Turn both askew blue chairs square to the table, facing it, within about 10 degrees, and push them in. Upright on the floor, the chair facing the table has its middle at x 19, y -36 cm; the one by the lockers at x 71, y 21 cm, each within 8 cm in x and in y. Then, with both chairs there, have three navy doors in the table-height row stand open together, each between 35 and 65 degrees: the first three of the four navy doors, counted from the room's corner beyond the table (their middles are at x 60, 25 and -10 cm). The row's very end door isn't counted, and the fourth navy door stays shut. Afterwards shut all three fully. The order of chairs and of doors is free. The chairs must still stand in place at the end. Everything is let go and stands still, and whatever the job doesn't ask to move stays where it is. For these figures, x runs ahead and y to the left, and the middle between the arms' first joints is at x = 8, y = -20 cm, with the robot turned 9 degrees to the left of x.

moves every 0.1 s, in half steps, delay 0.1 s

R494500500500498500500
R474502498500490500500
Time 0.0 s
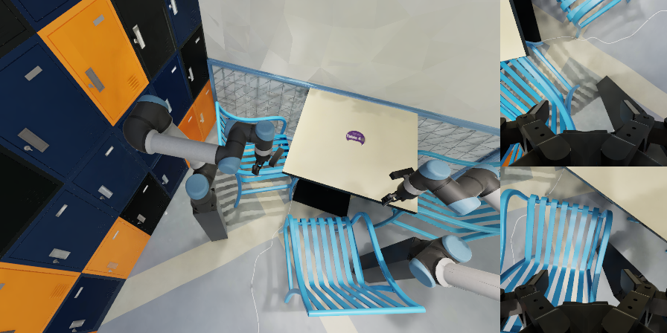C560 R661742344502600497597499524085 L515743389499600500447499415085

R444504493500480500500
R405508484500466500500
R364516469500452500500
R321526449500438500500
R285538418502428502500
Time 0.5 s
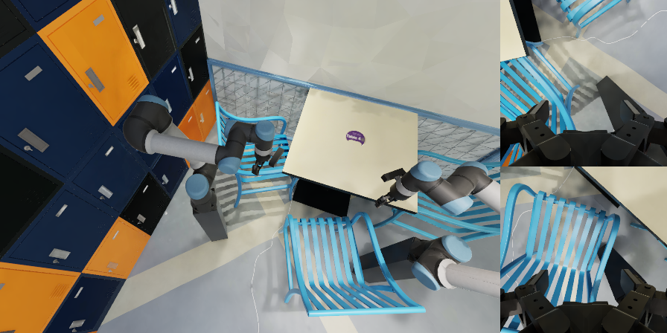C560 R653743343502600498594499533085 L515743389499600500447499415085

R255554380502418502500
R304546394502434502500
R295562355500430502500
R289578312500424500500
R334566341500440500500
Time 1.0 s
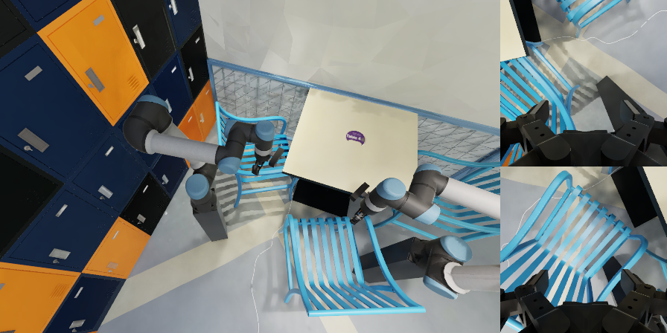C560 R619749328501600499574499567085 L515743389499600500447499415085

R324584295500432500500
R376566340500450500500
R367584291500442500500
R404566336500456500500
R397588285500446502500
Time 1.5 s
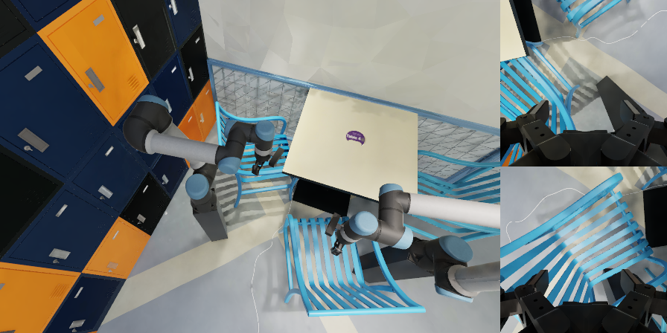C560 R595760302501600500549500587085 L515743389499600500447499415085

R402606241500438502500
R425590283500450502500
R435602253500444500500
R461576317500460500500
R471584298500458500500
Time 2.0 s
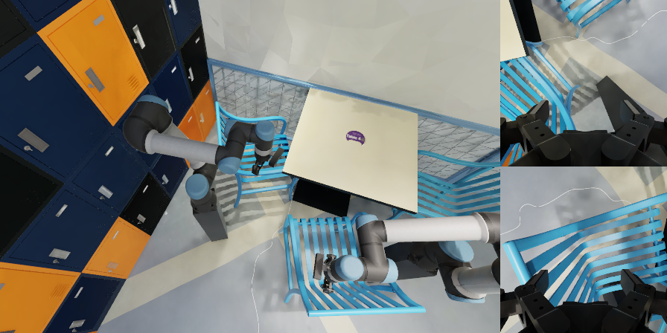C560 R581773269500600500523500597085 L515743389499600500447499415085

R483588297500458500500
R490586303500460500500
R496574335500466500500
R501552386500478500500
R502534430500486500500
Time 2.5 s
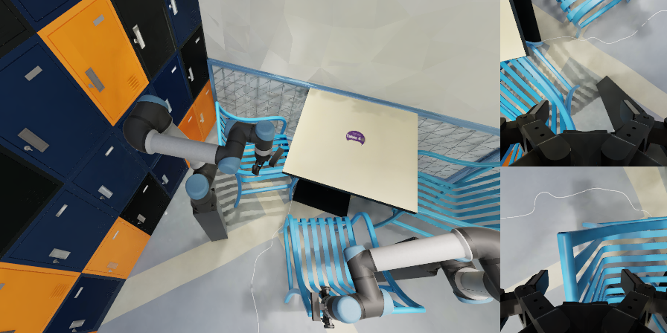C560 R578784241500600500503500600085 L515743389499600500447499415085

R502520462500492500500
R503512482
R503508490
R502506496
R502504498
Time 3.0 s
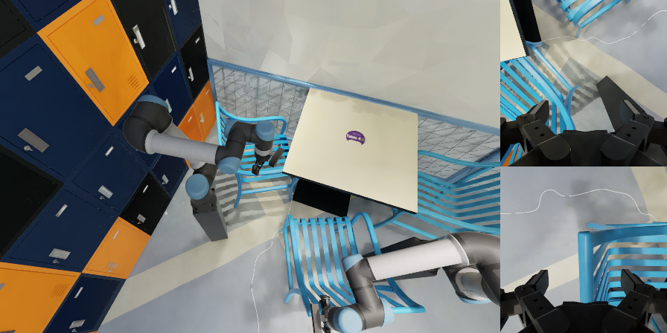C560 R578787235499600500499500600085 L515743389499600500447499415085

hold
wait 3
L504502506500496500500
L513504521500488498500
L527510546502474496500
L545518579502456492500
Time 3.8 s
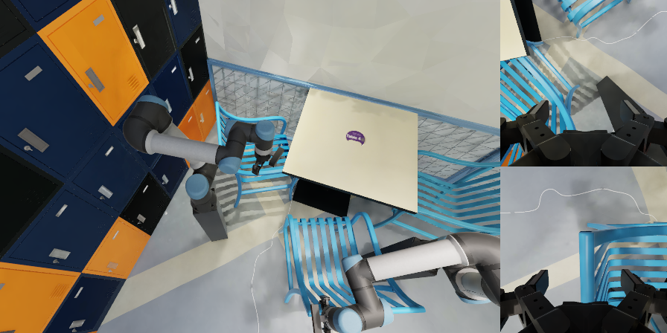C560 R578788234500600500498500600085 L516743390500600500449499414085

L559526620505438490500
L566534662505420486500
L565544708507404484500
L552554754507390482500
L535544709507412486500
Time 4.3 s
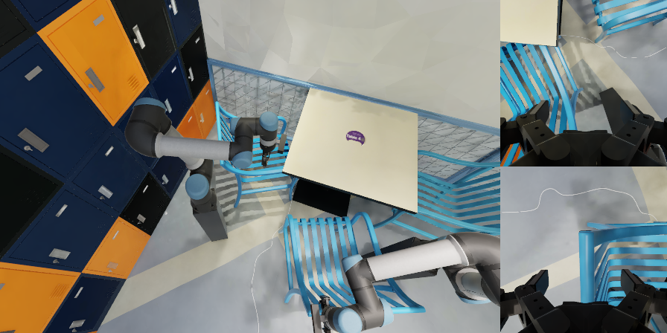C560 R579788234500600500498500600085 L524747409504600502480503402085

L513552739507404484500
L483562771509396483500
L478550721507416486500
L446562759509402485500
L450546693507428488500
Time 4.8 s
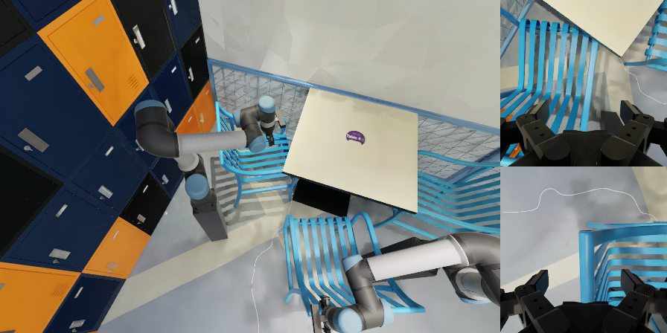C560 R579788234500600500498500600085 L526755445509599510531507405085

L415560733509414487500
L371572766513400485500
L386562719511416489500
L341572743513404487500
L373554676509430491500
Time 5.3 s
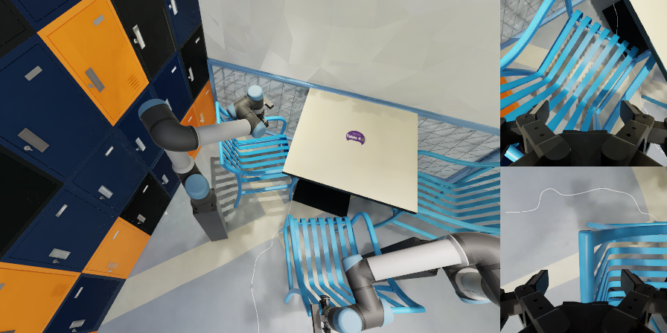C560 R579788234500600500498500600085 L513765480510598519570507429085

L329566696511418489500
L367550644509438491500
L321562663511426491500
L283570669513416489500
L319558635511432491500
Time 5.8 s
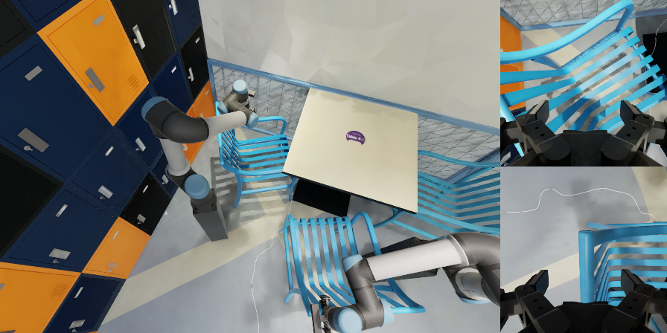C560 R579788234500600500498500600085 L490774506506596527592506461085

L291564633513428491500
L284564617513430491500
L281564605512430493500
L298558586510438493500
L342544562508452495500
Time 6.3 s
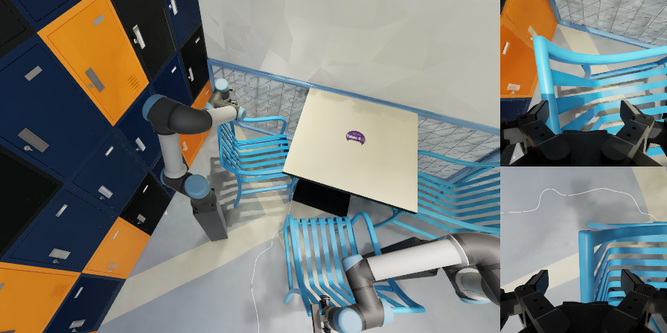C560 R579788234500600500498500600085 L459783526499594534600502498085

L393530539506468496500
L438518522504482498500
L467510512502490500500
L486504507
L494502506
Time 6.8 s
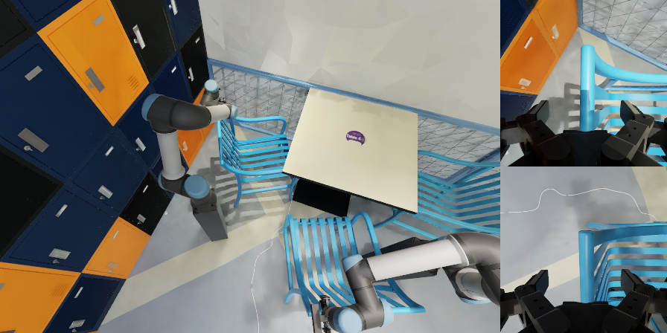C560 R579788234500600500498500600085 L443788532494593536599500515085

L496502504
hold
hold
hold
hold
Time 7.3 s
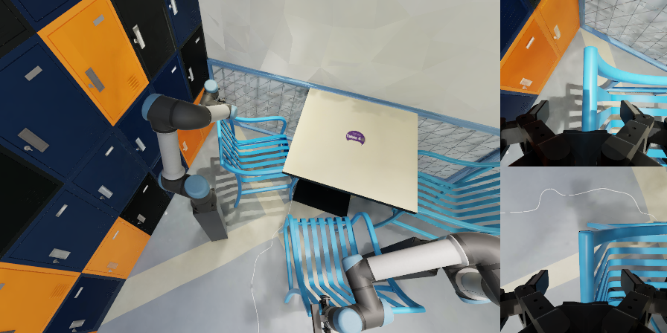C560 R579788234500600500498500600085 L442788532494593536599501516085

hold
R508510500 L502504506
R514520503 L503510512
R520530503 L503514518500502500500
R526534506500498500500 L505518522
R524540505500498500479 L504522526500504498495
R520544505500496500479 L504526528500504498495
R516546503500498500479 L504528530500504498495
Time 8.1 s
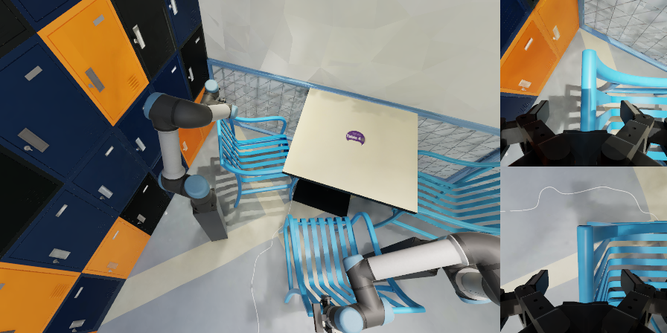C560 R581792235500600500498500600085 L443790535494593536599501515085

R512546503 L504530530
R512548503500498498491 L504528528500504500500
R510546503 L504526526
R508540502 L503520522
R506532502 L501520518500502500484
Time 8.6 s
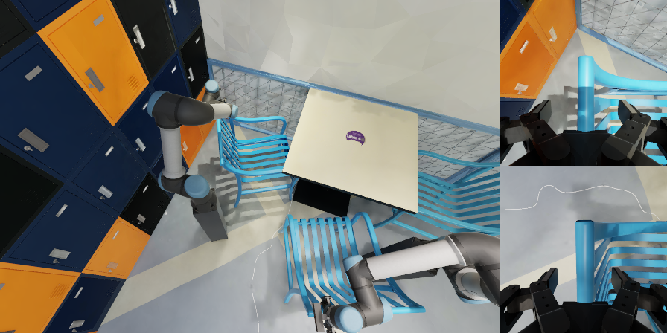C560 R583797235499600500497500600064 L443794539495593536599500513080

R506524502 L501522514500502500484
R504520502 L501522512500502500484
R504516502 L501522510
R504514500 L501520510
R502514500 L500520508
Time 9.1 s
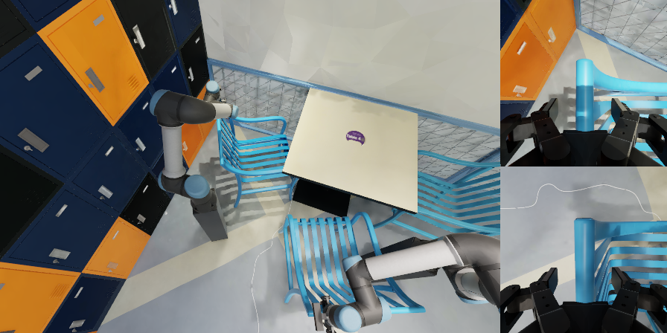C560 R583800235499600500497500600064 L443798541495593536599500513064

R502514500 L500518508
R502514500 L500516508
R502512500 L500512506
R504512500500500498493 L502512506500500500495
R504514500500500498493 L502510504500500500495
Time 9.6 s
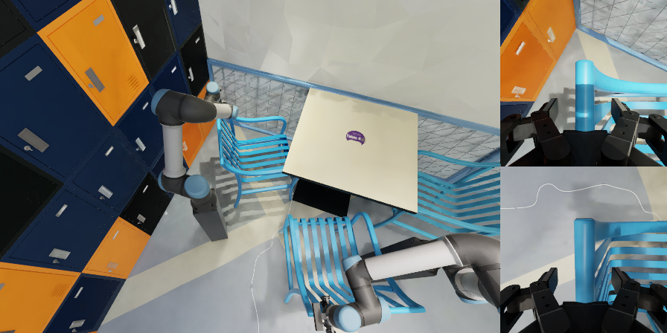C560 R583801235499600500497500600064 L443800543495593536599501512064

R504514500500500498493 L502510504500500500495
R502512500 L500510504
R502510500 L500508504
R500508500 L500508504
R500506500 L500506502
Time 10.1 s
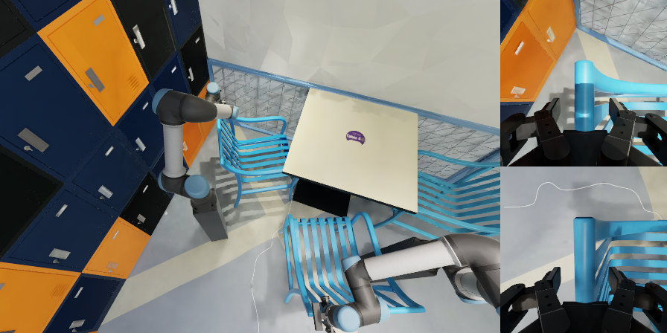C560 R583802235500600500497500600057 L443802543495593536599501513059

R500506500 L500506502500502500495
R500506500 L500506502500502500495
R500506500 L500508502500502500495
R500506500 L500508504
R502506500 L502508504
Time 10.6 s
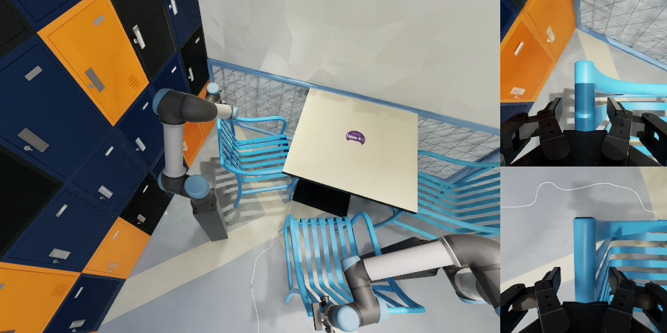C560 R583803235500600500497500600057 L443803544495593536599501512054

R502506500 L502508504
R500506500 L502508504
L502506502
R500502500500500500460 L500504502502500498460
R500500500500500500460 L500502500502500498460
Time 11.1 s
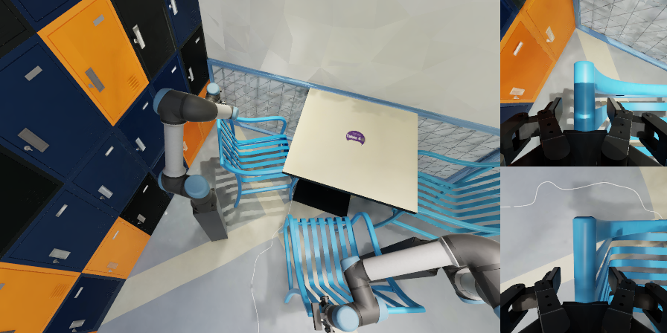C560 R583804235500600500497500600057 L443804544495593536599501512054

R500498500500500500460 L500502500500500498460
hold
R500498500500500500460 L500504498500500500462
R500498500500500500469 L502504496500500500475
R500498502500500500475 L502504496500500500475
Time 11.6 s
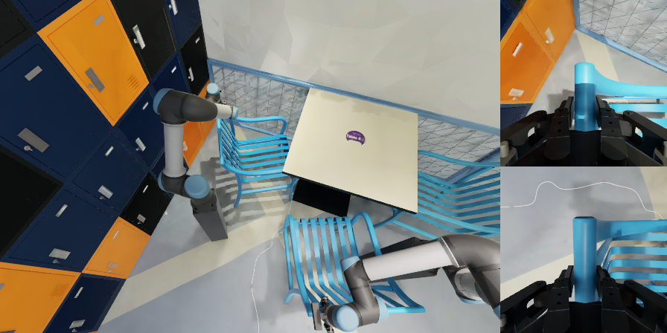C560 R583804235500600500497500600025 L443804545496593537599500512026

R500498502500500500475 L500504496500500500474
R500498502500500500475 L500504496
L500504496
L500504496
L500504496
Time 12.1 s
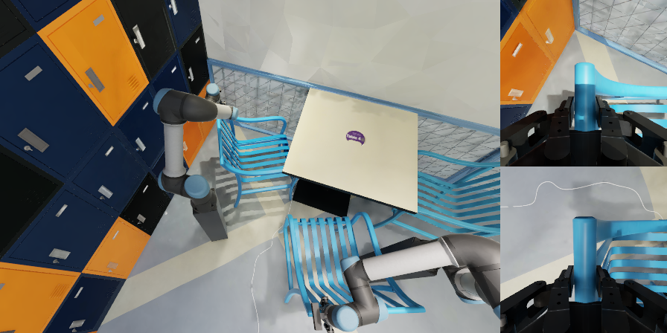C560 R583804235500600500496500600025 L443804545496593538599500512026

L500504496
L500504496
L500504496
L500504496
L500504496
L500504496
L500504496
L500504496
L500504496
R500494502 L502500498
R500492504 L502498498
R498486508 L502492498
R495482514 L504488498
R490482525500504502490 L506482500
R484484533500506502490 L508476502
R481486541502510502490 L512472507
R481490541502510502490 L511470509
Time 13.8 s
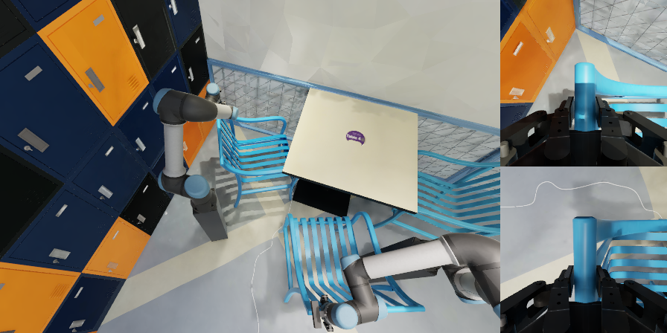C560 R583803237501600500497500600025 L443804544495593536599500512026

R481492541502510502490 L521470517500504500490
R481492541502508500490 L528472526502506500490
R484492539500508500490 L536472534502508498490
R484492539500508500490 L540476541504510498490
R484494537500508500490 L540478541504510498490
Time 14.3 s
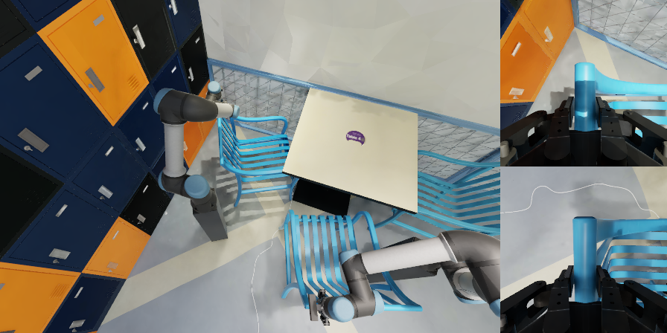C560 R580803243500600500502500600025 L445802546495594535599501511026

R486494537502506500490 L539480543504510498490
R486496537502506500490 L542482541504510498490
R486496539502506500490 L542482541504510498490
R486496539502506500490 L544484541502510498490
R486498539502506500490 L542486539502508498490
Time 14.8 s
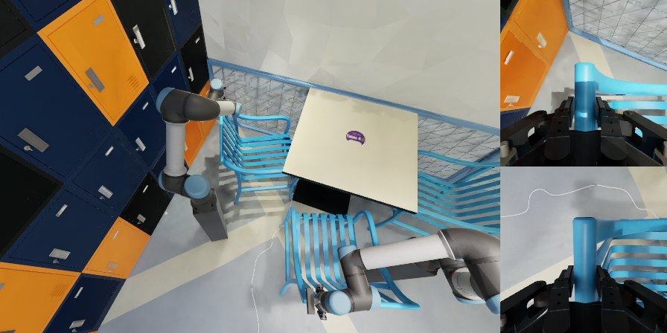C560 R578802247500600500505500600025 L450801551497593536600501506026

R486498539502506500490 L544486539502508498490
R484498539500506500490 L544488539502508498490
R484498539500506500490 L546488539502510498490
R484500539500506500490 L548488539502510500490
R486500537502506500490 L546490537502510500490
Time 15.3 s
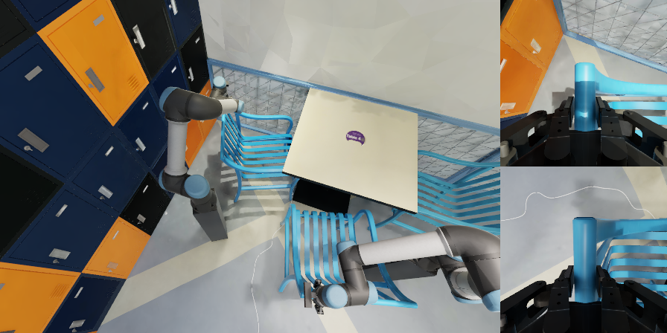C560 R576802252500600500508500600025 L455801556499593536600501502026

R486500537502506500490 L546490535502510500490
R486500539502506500490 L546492535500510498490
R486500539502508500490 L546492535500510498490
R485500541502508500490 L548494535500510498490
R486500539500508498490 L546494533500510498490
